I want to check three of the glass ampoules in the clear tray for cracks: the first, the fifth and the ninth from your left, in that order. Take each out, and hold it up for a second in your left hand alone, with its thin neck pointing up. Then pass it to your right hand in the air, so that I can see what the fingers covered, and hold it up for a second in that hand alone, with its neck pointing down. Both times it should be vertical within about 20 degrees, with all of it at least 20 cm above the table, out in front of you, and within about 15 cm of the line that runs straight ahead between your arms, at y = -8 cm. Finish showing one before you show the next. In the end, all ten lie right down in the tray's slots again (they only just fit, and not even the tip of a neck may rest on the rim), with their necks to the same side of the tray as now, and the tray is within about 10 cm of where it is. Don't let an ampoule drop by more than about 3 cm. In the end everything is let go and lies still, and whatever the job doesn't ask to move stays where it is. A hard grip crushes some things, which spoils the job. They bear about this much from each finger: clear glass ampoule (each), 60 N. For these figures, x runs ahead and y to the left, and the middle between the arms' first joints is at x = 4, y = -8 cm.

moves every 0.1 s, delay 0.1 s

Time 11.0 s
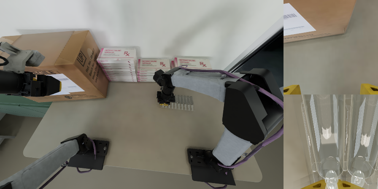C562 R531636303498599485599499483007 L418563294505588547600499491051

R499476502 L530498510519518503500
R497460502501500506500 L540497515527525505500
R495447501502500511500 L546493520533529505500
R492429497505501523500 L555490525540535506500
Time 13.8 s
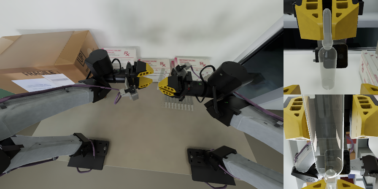C562 R514566295401500514499600495007 L510567305600503496497600498051

hold
hold
hold
hold
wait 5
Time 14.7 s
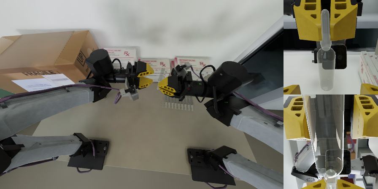C562 R514566295401500514499600495007 L510567305600503496497600498051

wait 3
L505499500
L511499499
L520498499
L526498499
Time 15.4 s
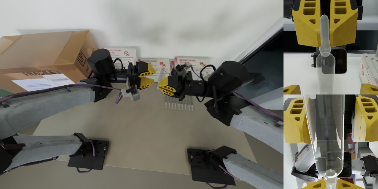C562 R514566295401500514499600495007 L513566304600503493497600498051

L524499502500497500500
L519500504499496500500
L510500506499495500500
L504500507500496500500
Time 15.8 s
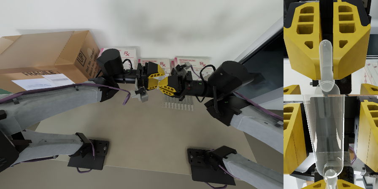C562 R514566295401500514499600495007 L521566302600503492497600498051

L501499506500496500500
L500500506500497500500
L500500505499497500500
L500500504
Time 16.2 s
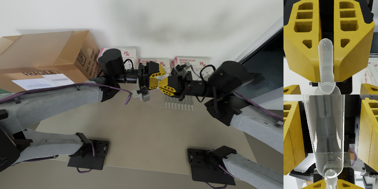C562 R514566295401500514499600495007 L521566303600503493497600498051

L500500504
L500500503
hold
hold
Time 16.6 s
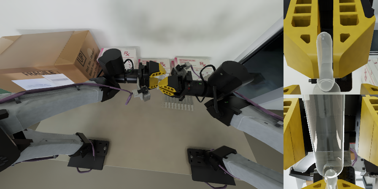C562 R514566295401500514499600495007 L521566304600503495497600498051

hold
hold
L499499500500500500461
L499498500500500500461
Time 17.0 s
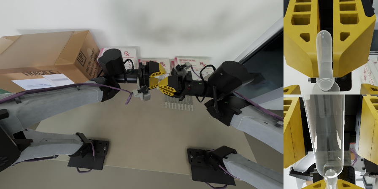C562 R514566295401500514499600495007 L521566304600503495497600497033

L499498500501500500479
L499499499500500500494
L500499499500500500494
L500499499500500500494
R500499500500500500522 L499499500500500500504
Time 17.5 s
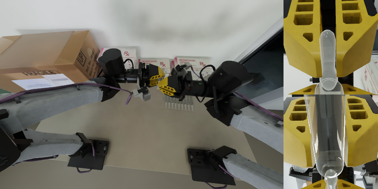C562 R514566295401500514500600495007 L521566304600503495497600498018

R500499500500500500522
R500499500500500500514
L500498499
hold
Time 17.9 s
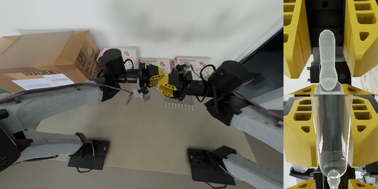C562 R514566295401500514499600495027 L521566304600503495497600497018

hold
R506501498 L499498499
R511501497
R521501494 L500499499494500501500
R529503492 L500499499487499502500
R529507491 L500499500472497504500
R524511489496499499500 L499498500459495506500
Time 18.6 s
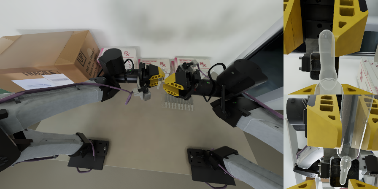C562 R520563294401498515498600499027 L521567304600504496495599490018

R514513491496498499500 L499497499445493508500
R508513494495498499500 L499497497436492510500
R504512496495499499500 L500499497429492511500
R503512498495500499500 L499503497425491512500
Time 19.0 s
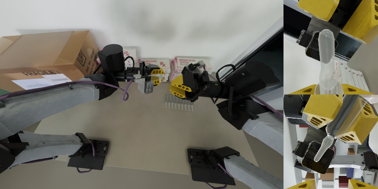C562 R524563292401498513498600499027 L521564306599512499490577437018

R503512499495500499500 L499507496427492512500
R503511499496500499500 L498508495431492512500
R503509499496500499500 L498508494445494510500
R502506500 L499508495457496508500
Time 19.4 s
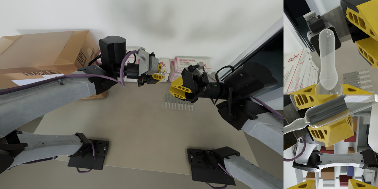C562 R524565292401500513499600496027 L521564307598521498493522403018

R501503500 L499509495472498505500
L500509496483500503500
L501507497491502502500
L501505497496502501500
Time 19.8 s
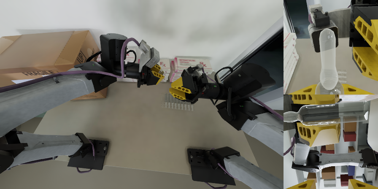C562 R524566292401500513499600494027 L521565306597524497497500400018

L502504497498503500500
L502503497499503500500
L502503498
L501502499
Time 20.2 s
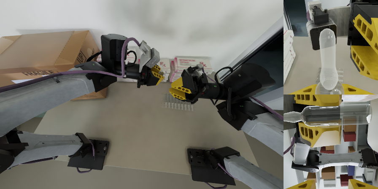C562 R524566292401500513499600495027 L521566306597525495496497400018

hold
hold
hold
hold
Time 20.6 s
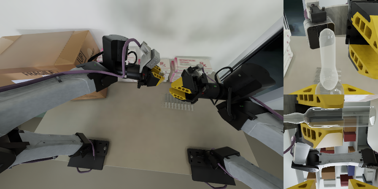C562 R524566292401500513499600495027 L521566305597525494495496400018

hold
hold
hold
hold
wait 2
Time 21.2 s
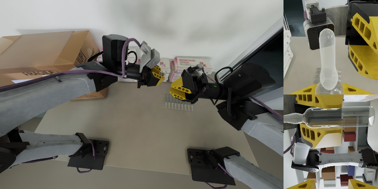C562 R524566292401500513499600495027 L521566305597525494494497400018

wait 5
R499500500 L500500500506500499500
R498500501 L500500500513501498500
R496500501501501500500 L500500501529503495500
R495500502 L500500501542504493500
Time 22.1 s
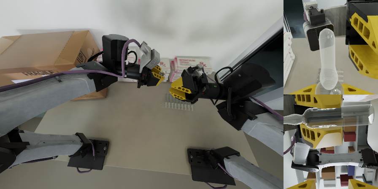C562 R524566292401500513499600495027 L521566306597524494492507401018

R493500502 L499501501556505490500
R491500503 L499497500567506488500
R489500503500502500500 L499491499575507486500
R488500505 L499486498579508485500
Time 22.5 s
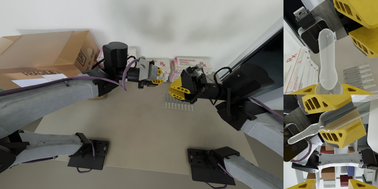C562 R523566292401500513500600495027 L521569306598518497487557419018

R487499507 L499485498576507485500
R485499508500503500500 L499488497571507486500
R482498509501504500500 L499493497556506489500
R480495510502504501500 L499498497543505492500
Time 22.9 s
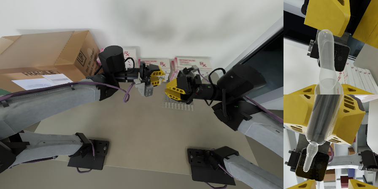C562 R519568292401501514500600493027 L522565304600506497494597475018

R481493511503504501500 L499503498526503496500
R483491512503504501500 L497505499514501498500
R489489510504504501500 L497507500506500499500
R493488508504503502500 L497509500
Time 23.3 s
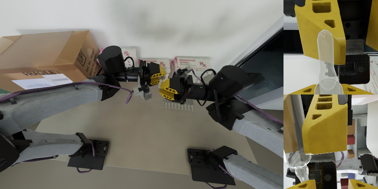C562 R515569293401502516501600492027 L522563304600502495498600497018

R495488506504502502500 L499511499
R495489505504501502500 L499512499
R495489505504501502500 L499512499497500502500
R495488505504501502500 L499511499497500503500
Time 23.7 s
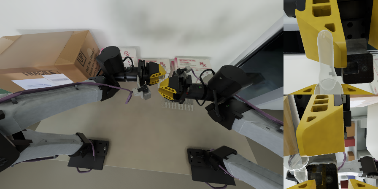C562 R515569294402503517501600492027 L521563304600501496499600501018

R496487504504501502500 L500509500497500502500
R497485503505501502500 L501507499497500502500
R498486502505501502500 L502507498497501502500
R498487501504500502500 L502509497497501503500
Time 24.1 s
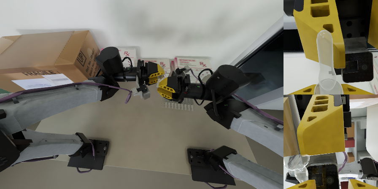C562 R514569295402503518501600491027 L520563305600500497500600502018

R499489500504500502500 L502510497496501503500
R499490500504500502500 L503511497495501504500
R500490499504500502500 L503512496495501504500
R500491499503500502500 L503513496495501504500
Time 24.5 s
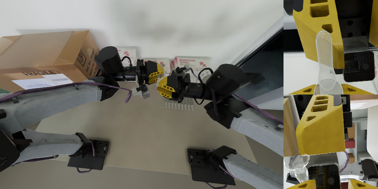C562 R514568295402503519501600492027 L520562305600499497501600503018

R500491499504500501500 L503513496494501504500
R500492499504500501500 L503513496494501505500
R500492499504500501500 L503514496494501505500
R500494499503500501500 L504514495494501505500
